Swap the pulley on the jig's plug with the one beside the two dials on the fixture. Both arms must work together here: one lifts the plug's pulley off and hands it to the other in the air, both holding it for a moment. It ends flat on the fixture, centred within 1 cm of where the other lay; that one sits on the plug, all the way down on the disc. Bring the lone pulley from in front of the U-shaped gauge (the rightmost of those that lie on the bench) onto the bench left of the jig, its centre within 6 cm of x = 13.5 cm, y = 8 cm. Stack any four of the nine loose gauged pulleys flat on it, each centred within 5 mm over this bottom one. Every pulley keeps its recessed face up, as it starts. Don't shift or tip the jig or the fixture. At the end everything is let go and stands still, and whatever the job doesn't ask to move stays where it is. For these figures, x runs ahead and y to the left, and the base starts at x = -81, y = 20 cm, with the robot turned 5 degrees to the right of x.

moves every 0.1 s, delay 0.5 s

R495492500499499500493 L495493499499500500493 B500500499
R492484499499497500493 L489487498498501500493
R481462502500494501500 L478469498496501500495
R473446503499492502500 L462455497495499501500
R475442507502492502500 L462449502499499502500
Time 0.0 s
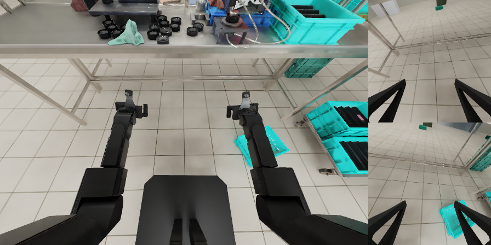C560 R572630347511553584598482499099e577606229 L432629348491551585599515501099e426607230

R482450507504494501500 L472457503501500502500
R485463502501495500500 L480468500499501501500
R484467500500495501500 L479470498497501501500
R484463503501495501500 L476466500499500501500
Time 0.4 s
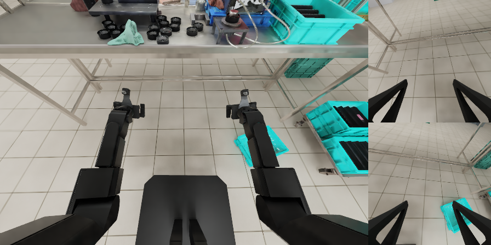C560 R567626345506560580599484505092e577606230 L428626345493560580599512499092e423606230

R484462503501495501500 L475465501499500501500
R484463503501495501500 L477468499498500501500
R484464502501495501500 L477468499499500502500
R482465502501495501500 L478468499499500501500
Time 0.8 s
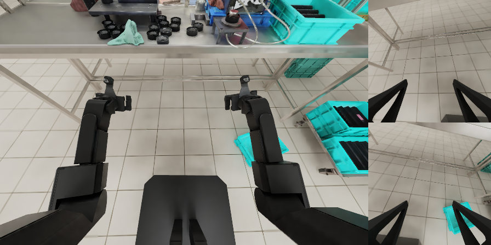C560 R559610346498561579598487513092e577606236 L418614345493564576599512499092e415602232

R481465502501495501500 L478468499498500501500
R479465501501495502500 L477467499498500501500
R480464501501495502500 L477467499498500501500
R480465501500494502500 L476469498498499501500
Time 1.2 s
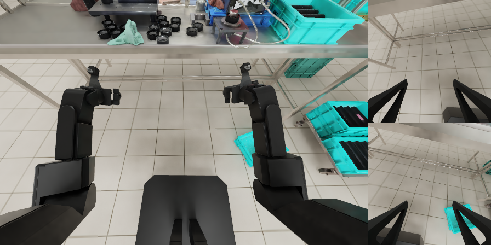C560 R554599347492563577597489519092e577604242 L410604344494569573599511498092e408598235

R481465502501495501500 L477469499498500501500e471476506
R482465502501495501500e503486527 L477470498497500501500e468471504
R480466500500494502500e506484527 L473471497496499503500
R484466501501495500500 L480474499496500500500
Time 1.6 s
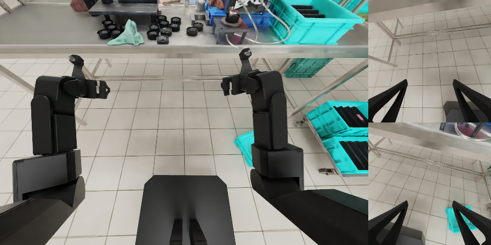C560 R548588347487565574596491525092e576602251 L402595343495573568600509498092e401593238

R489467501500496500500 L480477499496500499500e471468502
R486468500500496501500e557450537 L475476498496499500500e466461498
R495468501502496494500 L471476495494499504500
R484459499500493497500 L469467496493499500500
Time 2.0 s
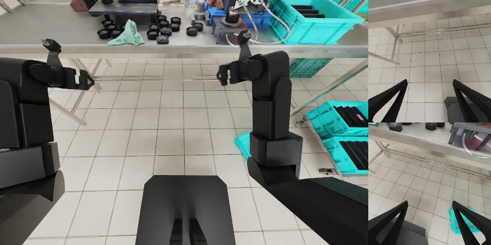C560 R539576348479567571594495533092e576597261 L393583341494575565600509498092e392585240

R471452498497491500500e531418548 L463459496492499498500e466443501
R487458502502495496500e524432535 L458457496494497500500e462432494
R499474503503498496500 L456465492493496504500
R496498497498498498500 L471475495494498498500
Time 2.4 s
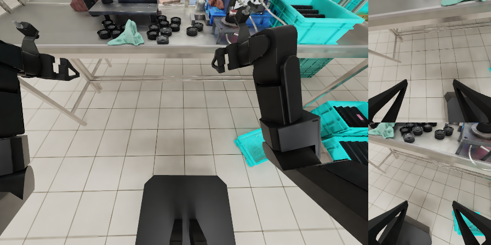C560 R533564348473568568593499538092e587583274 L385574340496579561600507498092e381573241

R496497499 L482487497494498498500e487461496
R499495500e511477504 L476484495495497501500e488461494
R500497500e515474503 L477481495496498501500
R509498501501500497500 L478481496496498500500
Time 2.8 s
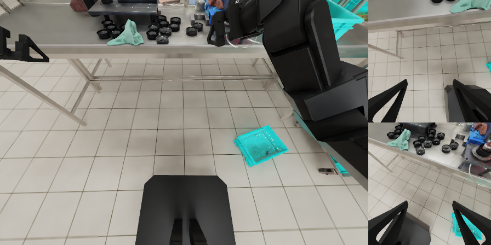C560 R524547349467569564589501546092e597558289 L373558339497584554600505498092e370554242

R506499499 L483486496496498499500e494470497
R503500499e510483500 L482489495497497501500
R503500499e513478500 L485491495498498501500
R506497500502501497500 L489494497498499500500e497483497
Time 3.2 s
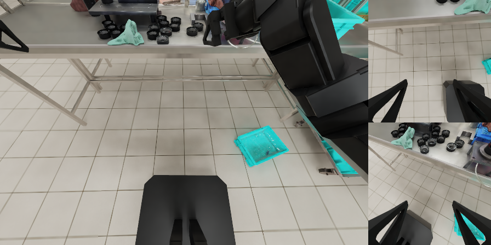C560 R522547348465571562588502547092e598554291 L367551338500587549600501498092e365540241

R501497500 L489494496497499500500e497481496
R498501499e508480501 L486493494498498500500
R498501499e510475501 L489493495
R505498500 L490495496498498500500
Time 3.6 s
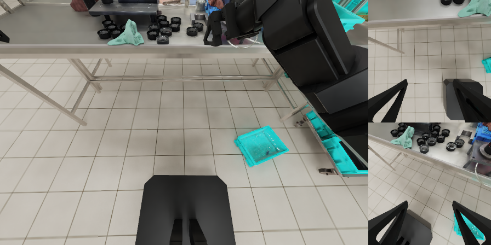C560 R523547348465571561588502548092e601549291 L362545338500589546600501499092e364531241

R503499501 L491494497e498484497
R500502500e505485500 L492496496e498486496
R500502500e505485500 L490499494
R503499500 L494500496
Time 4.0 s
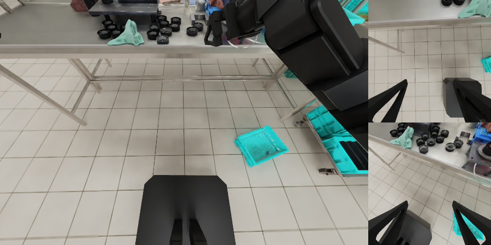C560 R523547348466571562588501548092e603544291 L360543338501590545600500499092e363527241

R500498500 L495500497
L495499497
L495499496
L496499497
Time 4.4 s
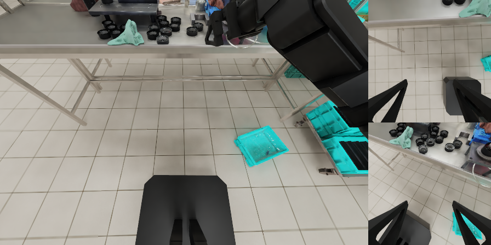C560 R523547348466571562588501547092e605540291 L359542337501590543600500499092e363524241

L497499498
hold
hold
hold
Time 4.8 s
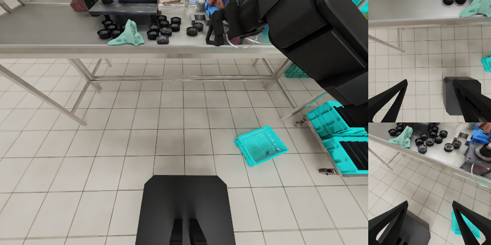C560 R523547348467571562588500547092e606539291 L359542337500590543600500499092e363523241

hold
B504503496
B509505493
B513508490
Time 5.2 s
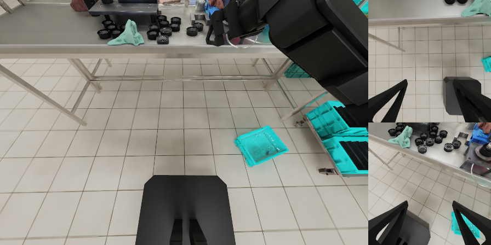C560 R524547348467571562588500547092e606538291 L358542337500590543600500500092e363523241

B516510489
B517511488
B517512488
B517512489
B517512488
B517512488
B517512488
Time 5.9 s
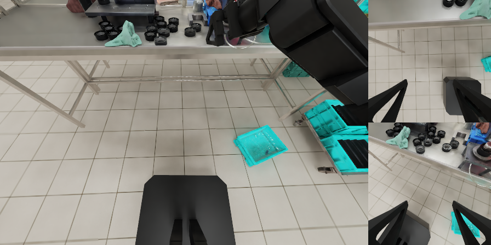C560 R524547348467571563588500547092e606538292 L358542337500590543600500500092e362523241

B517511488
B517511489
B517511489
B517512489
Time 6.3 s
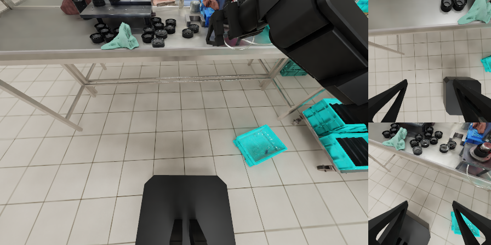C560 R529545351467571562588500547092e612536294 L363540339500590543600500500092e368521243

B517512488
B517512488
B517512488
B517512488
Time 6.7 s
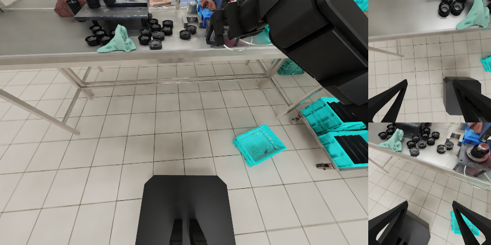C561 R530545352467571563589500546092e612536295 L364540342500590543600500500092e369521245

B517512488
B517512489
B517511489
B517511489
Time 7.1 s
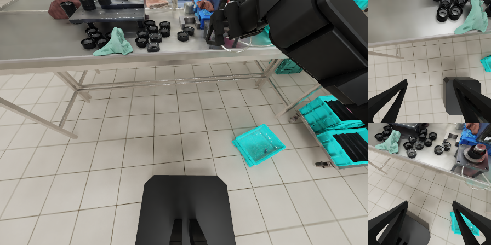C561 R527545351466571562588500547092e609536295 L361540339500590543600500501092e366521243

B517511488
B516512488
B516512488
B516512489
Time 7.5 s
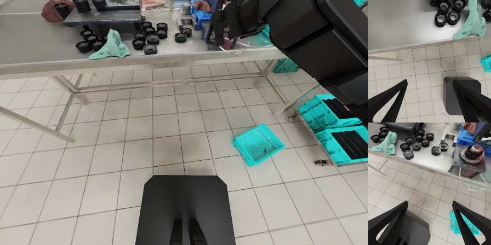C561 R529545353467571562588500547092e612537297 L363540342500590543600500500092e368522246

B517512489
B517512489
B517512488
B517512488
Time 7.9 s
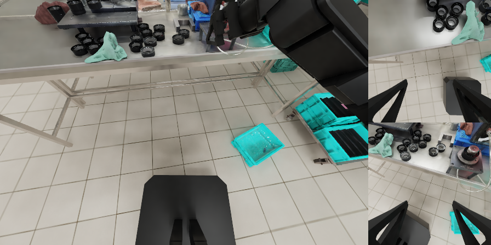C561 R528543348467571563588500547092e610535292 L362538337500590543600500500092e367519241

B517512488
B517511488
B517511488
B517511489
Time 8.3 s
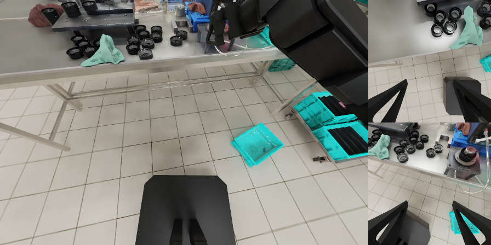C561 R528545355466571562588500548092e611536300 L363540342499590543600500501092e368521246

B516512489
B516512488
B516512488
B517512488
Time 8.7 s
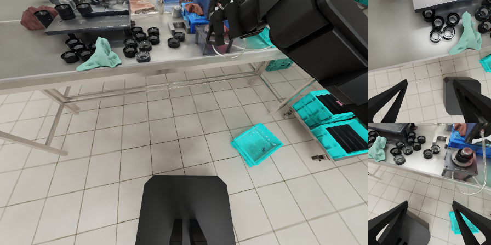C561 R523545350467571562588500547092e605537294 L357540338500590543600500500092e362522242

B517512488
B517512489
B517512489
B517512488
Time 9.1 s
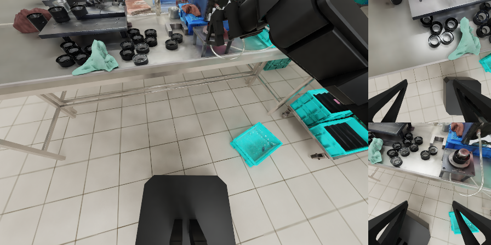C560 R530542355467571562588500547092e612534298 L364537343500590543600500500092e369519247

B516512488
B516512488
B516511488
B517511489
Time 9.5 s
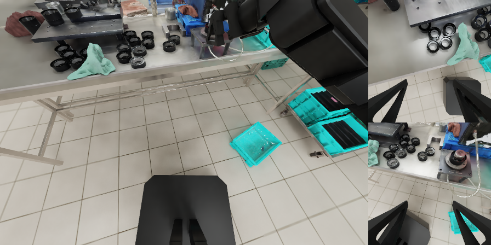C560 R528543352467571562588500547092e610534295 L362538340500590543600500500092e367519244

B517511489
B517512489
B517512488
B516512488
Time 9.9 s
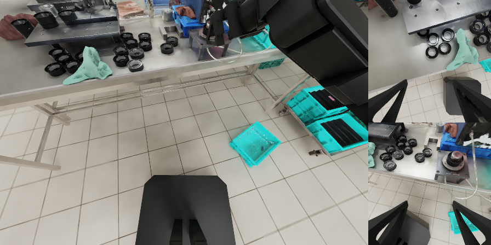C560 R528544351467571562588500547092e611536295 L362539339500590543600500500092e368521243

B516512488
B516512488
B516512489
B517512489
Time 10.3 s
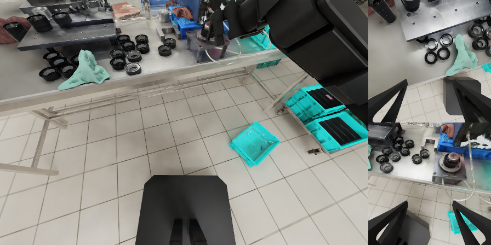C560 R528545352467571563588500547092e610536296 L362540341500590543600500500092e367521245

B517512489
B517512488
B517512488
B516512488
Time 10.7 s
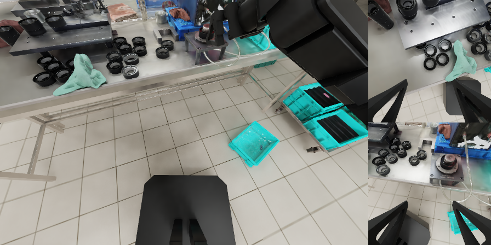C561 R528544351467571562588500547092e611536295 L362539340500590543600500500092e367520243

B516512488
B516512489
B516512489
B517512489
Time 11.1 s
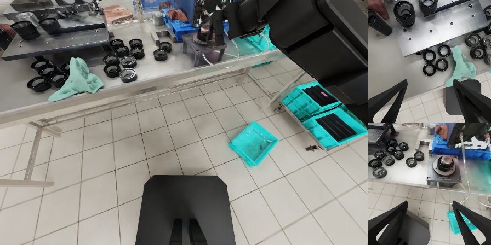C561 R527546350467571563588500547092e609537293 L361541339500590543600500500092e366522243

B517512488
B517511488
B516511488
B516511488
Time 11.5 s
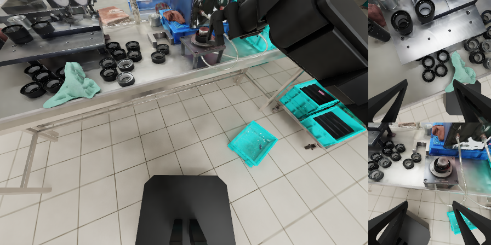C561 R530547350467571562588500547092e612538294 L364542338500590543600500500092e369523242

B516512488
B516512488
B516512489
B516512489
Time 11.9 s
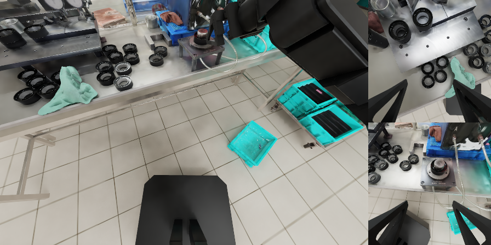C561 R528547350466571562588500548092e610539295 L362542338500590543600500501092e367524242

B516512489
B517512488
B517512488
B517512488
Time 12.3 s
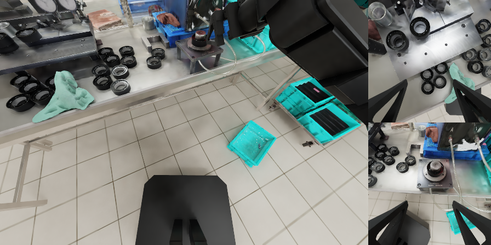C560 R527546352466571562588500547092e609538296 L361541340500590543600500501092e366522244

B516512488
B516512489
B512509492
B508507495
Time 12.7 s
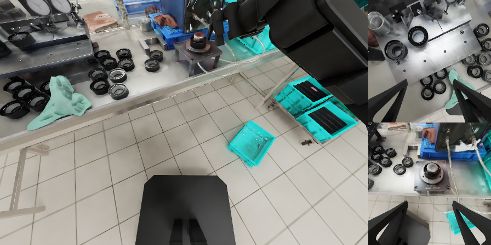C560 R531542355466571562588500547092e614533299 L366537343500590543600500501092e371518246

B504504498
hold
hold
hold
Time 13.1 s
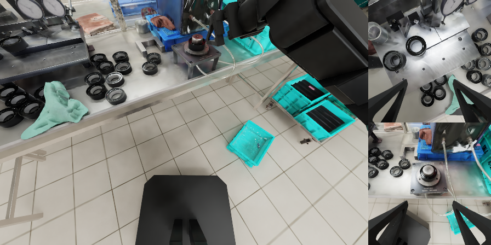C560 R527546351467571562588500547092e609537295 L361541339500590543600500501092e366522242

R497501503501501501500 L500501502501498500493
R495503506502503501500 L499502503503495500493
R489508512504506502500 L499504505506491501500
R480512517507507503500e479505513 L499508506507488502500e498493492
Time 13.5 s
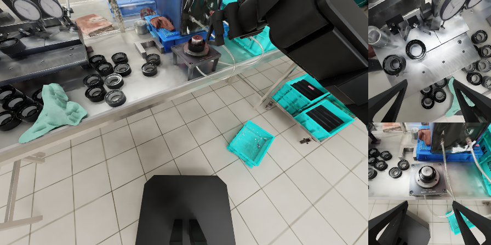C561 R530545348466571562588500547092e612536292 L364540336500590543600500501092e369521240

R476519519507508504500e473510515 L501509505507487503500e498493492
R479520521507509502500 L500508504507486505500
R479520521506509503500 L503505508509487505500
R479523520505509502500 L504510507508488505500
R484525518503506501500 L504510509508488505500
